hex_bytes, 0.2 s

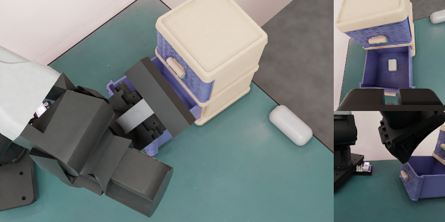R -67 607 234, 31 73 60, 61 33 -72, 0. Camera 711, 0 92 40, 100 0 0

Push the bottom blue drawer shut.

73180785581288F81EFFF
